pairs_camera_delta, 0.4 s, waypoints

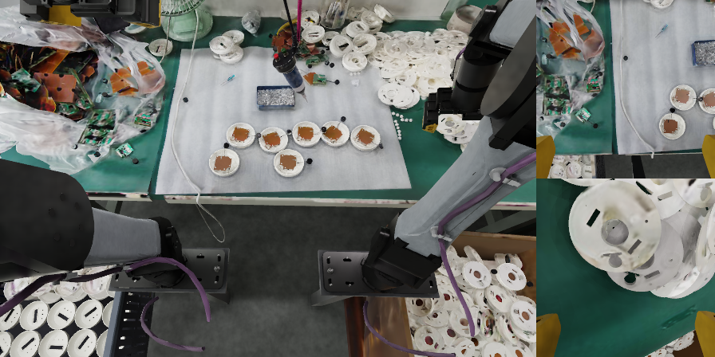R 406 -109 610, 32 48 82, 91 9 -41, 83. L -212 -218 385, 3 -3 100, 100 3 -3, 93. Camera 768, 0 -45 -89

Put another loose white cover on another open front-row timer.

R: position x=+6 y=-38 z=+13 rotation rx=+0.0 ry=+0.1 rz=-9.5 grip=+1 | L: position x=+0 y=+0 z=+0
